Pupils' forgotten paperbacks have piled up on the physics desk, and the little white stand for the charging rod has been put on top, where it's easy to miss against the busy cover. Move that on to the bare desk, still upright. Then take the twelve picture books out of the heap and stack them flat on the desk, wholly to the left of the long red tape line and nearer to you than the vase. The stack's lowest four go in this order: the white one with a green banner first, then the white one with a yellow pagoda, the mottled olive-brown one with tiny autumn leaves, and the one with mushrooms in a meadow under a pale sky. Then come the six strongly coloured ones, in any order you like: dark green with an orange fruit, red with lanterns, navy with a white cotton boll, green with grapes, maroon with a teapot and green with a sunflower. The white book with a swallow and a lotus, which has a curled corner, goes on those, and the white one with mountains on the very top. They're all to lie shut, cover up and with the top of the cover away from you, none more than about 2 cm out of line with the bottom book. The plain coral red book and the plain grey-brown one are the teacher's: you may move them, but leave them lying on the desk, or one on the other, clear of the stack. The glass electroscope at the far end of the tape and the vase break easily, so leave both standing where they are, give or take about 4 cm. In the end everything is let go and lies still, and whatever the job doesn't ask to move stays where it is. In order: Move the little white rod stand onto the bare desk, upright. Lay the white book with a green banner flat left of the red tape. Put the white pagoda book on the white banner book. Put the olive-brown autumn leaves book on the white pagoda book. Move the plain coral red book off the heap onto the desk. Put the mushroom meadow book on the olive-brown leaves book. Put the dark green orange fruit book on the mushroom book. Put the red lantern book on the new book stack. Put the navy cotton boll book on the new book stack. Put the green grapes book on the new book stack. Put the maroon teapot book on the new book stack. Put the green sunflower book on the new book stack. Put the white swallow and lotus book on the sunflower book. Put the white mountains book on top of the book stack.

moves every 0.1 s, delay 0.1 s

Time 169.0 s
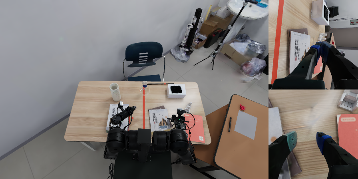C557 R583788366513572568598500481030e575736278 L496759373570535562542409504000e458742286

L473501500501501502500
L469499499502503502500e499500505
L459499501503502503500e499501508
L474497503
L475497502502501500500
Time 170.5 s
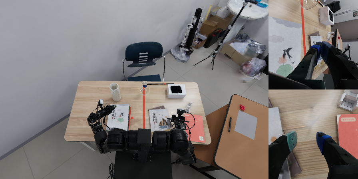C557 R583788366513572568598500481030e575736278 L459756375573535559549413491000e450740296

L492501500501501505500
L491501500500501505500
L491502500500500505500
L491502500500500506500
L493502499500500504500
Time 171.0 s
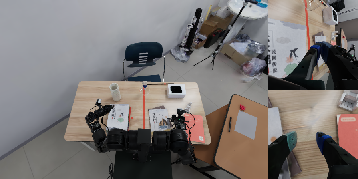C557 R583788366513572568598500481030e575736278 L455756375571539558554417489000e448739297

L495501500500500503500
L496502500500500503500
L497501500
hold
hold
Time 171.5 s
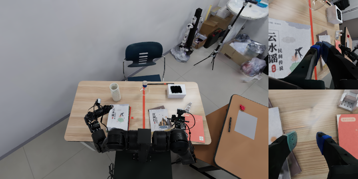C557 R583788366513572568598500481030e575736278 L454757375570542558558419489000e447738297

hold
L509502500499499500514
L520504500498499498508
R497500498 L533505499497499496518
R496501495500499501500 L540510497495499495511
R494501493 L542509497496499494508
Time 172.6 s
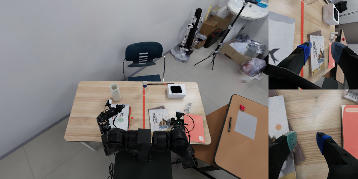C557 R578789358509574567599502485030e574733271 L478761375569541559552415499035e460743293

R483503480499497503500 L530505497497499496515
R479503476499496503500 L534506498497498495515
R476505469498495503500 L543507497496499494509
R482504478498496502500 L531506497496499495500
R483504480498496502500 L530504498497499495515e505500494
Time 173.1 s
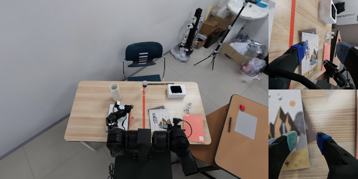C557 R570791346502576565599505491030e573729263 L493764374571540558547412504049e469745290

R482504478499496503500 L534506499497498495515e503500494
R478507471498495504500 L541508496496500496509
R484505479499497502500 L527506497496500497500
R489508488499498501500 L529506497497500495513
R491511492 L533509499496498496513e503500499
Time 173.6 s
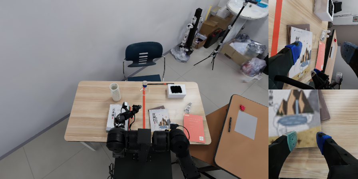C557 R563793338496576565600508496030e571726258 L506766374571539559542410509068e472745289

R492514492500498502500 L539510498495499495508e501500500
R494514494 L530519497497501497500
R497511498 L518526500
R497507501 L513520500
R498505501 L511515501e493500506
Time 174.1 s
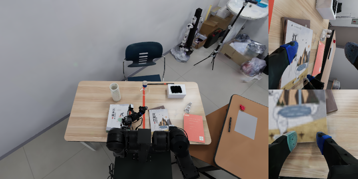C557 R561798335494577564600509498030e570726258 L518776373572540557539409515076e473745290

R498505501 L508514502e490501507
R497504502 L504517500
R497503502 L502514501
R497503501 L504510501
R497502501 L504506501
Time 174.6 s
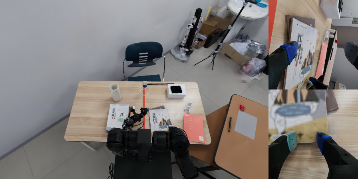C557 R561800336494576564600509498030e570727259 L520782373572539557538409515076e472745292

R497503501 L504505500
R497503501 L505505500
R497503500 L505506500e497500504
R497504499 L505506500e497500505
R497504499 L503504500
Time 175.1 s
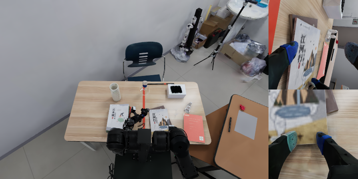C557 R561800336494576565600509498030e570728259 L522785373572539557538409514076e472745294

R497503499 L500502501
R497503499
R497503499
R497502499
R497502499
R497503499
R497503499
R497502499
R497502499
R497502499
R497502499
R497502499
R497503499
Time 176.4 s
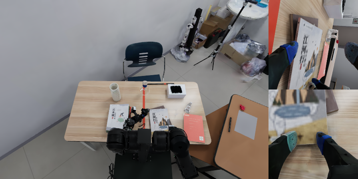C557 R561800336494576565600509498030e570728259 L522785373572539557538409514076e472745294

R497504499
R498505499
R498505498
R498504498
R498503498
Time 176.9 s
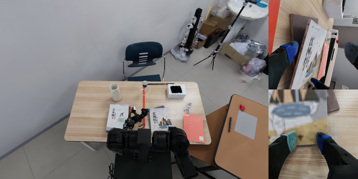C557 R561801336494575566600509498030e569728260 L522785374572539557538409514076e472745294

R498503498
R498503498
R498503498
R498503498
R498503498
R498503498
R498503498
R498503498
R498503498
R498503498
R498503498
R498503498 L503503498503501501506
R498503498 L505505497506502502506
R498503498 L511511494510504504511
R498503498 L514513494513506505508
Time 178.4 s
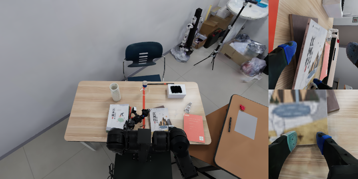C557 R561801336495575566600509498030e569728260 L523787373572535559541409505084e472745295

R498503498 L519512496509505504506
R498503498 L520507501505502503500e501499514
R498503498 L522501505e502499515
R498503498 L521500505
R498503498 L514501507
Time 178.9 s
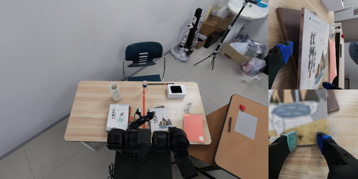C557 R561801336495575566600509498030e569728260 L531791373573533560545411494090e474745300

R498503498 L515498505
R498503498 L508497503500501499484
R498503498 L502498501500501499484e494499505
R498503498 L498498501500500500473e491500504
R498503498 L494500501501500501482
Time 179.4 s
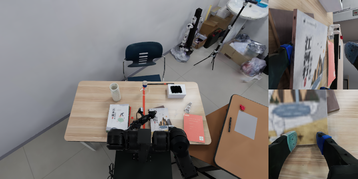C557 R561801336495575566600509498030e569728260 L535790374574532559544410495072e475745302

R498503498 L493498501501500500472
R499503498 L495496502501500499481
R500502496 L495496502501500499472
R501500494 L496496502501500499481
R508493488 L497495502501500499477
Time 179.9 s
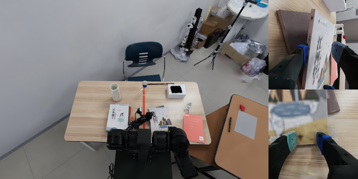C557 R561801337494575566600509499030e570728259 L533791374574534558545411495030e473744303

R515486483 L497495501501500499486
R527481486 L497496501501500499487
R532477494 L498497501500500499494
R532479497 L499497501
R532480502 L498492500498499499494
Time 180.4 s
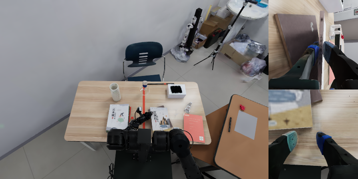C557 R571795329494577563599510498030e575720255 L532789375575532558544410494007e472745303

R532479507 L498487500496499498494
R531480510 L498487500497500498500
R521485508 L497481499495500498500
R515489505 L501470500494500496500
R508493503 L502459501496500494500
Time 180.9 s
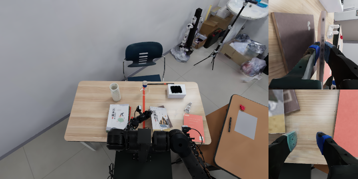C557 R583789331494577564599510498030e580715255 L532782374575537555543410504004e470745300

R504495503 L500458501496500495497
R501497502 L499467500498500496497e504501492
R502497502 L492469500500500497497e502501491
R502496502 L485469499498500498497
R501496503 L489474499
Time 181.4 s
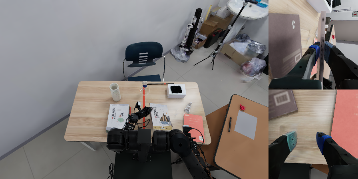C557 R584788331494577563599510498030e581715255 L530767374576538552539409510004e468745297

R501496503 L478485501
R501497503 L469492500502501501497e492499492
R502497502 L461492501503501502497e491499491
R502496503 L462493501503501502497
R501496503 L462494500503501502497
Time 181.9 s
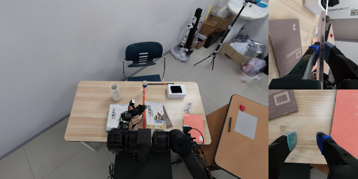C557 R584788331494577563599510498030e581715255 L516761375577538552541409505004e464744295

R501496503 L460494500503501502497
R501497503 L474496499e502500495
R501497503 L474496500502500502497e506502496
R501496503 L472493500502500500497
R502496503 L463493501503501501497
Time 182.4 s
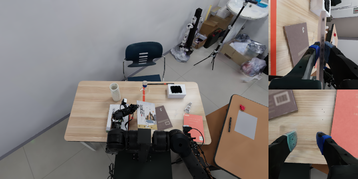C557 R584788331494577563599510498030e581715255 L502760376576538552544410502004e460743294

R502497503 L474496500
R501497503 L473497500501500502497e503501502
R501496503 L469495499502501501497e504501504
R501496503 L462492503503499501497
R501496503 L476493503
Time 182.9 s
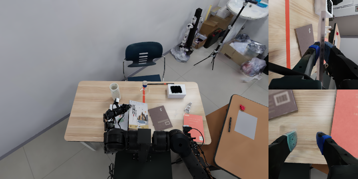C557 R584788331494577563599510498030e581715255 L487759376576540551547412498004e457743295

R501496503 L474494502502501502497
R501497503 L469493501503502501497e494498509
R502497503 L459493503503500502497e491496511
R502496503 L473493504503499501497
R501496503 L476493502503500502497
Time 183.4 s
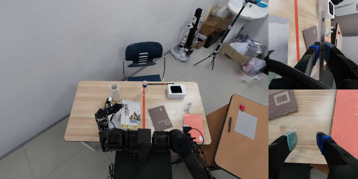C557 R584788331494577563599510498030e581715255 L472757377576540552550413495004e453741299

R501496503 L475494501503501502497
R501496503 L471494502502500502497
R501497503 L475494502502500502497
R502497502 L482494502
R502497503 L485496502501499503497
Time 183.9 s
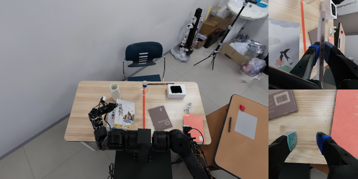C557 R584788331494577563599510498030e581715255 L462756377575541551552415491004e448738301

R501496503 L488497501501500505497
R501496503 L489498501501500505497
R501496503 L490498501501500504497
R501496503 L490498500501500504497
R501496503 L490498500501500504497
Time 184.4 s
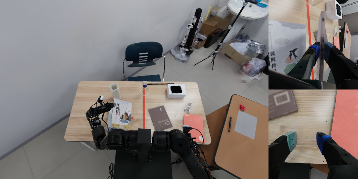C557 R584788331494577563599510498030e581715255 L458756378573546551558419490004e445737302

R502497503 L492498501501500505497
R502497502 L493499501501499505497
R501496503 L496498501501500503497
R501496503 L498498500
R501496503
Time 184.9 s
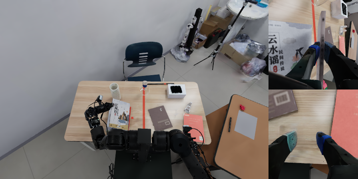C557 R584788331494577563599510498030e581715255 L455756378570550551563423490004e444736302

R502496503
R502497503
R502497502
R501496503
R501496503
R501496503
R501496503
R501497503
R502497502
R502497502
R501496503
R501496503 L500503500500500500507
R501496503 L499507500
R501496503 L496516500500499501500
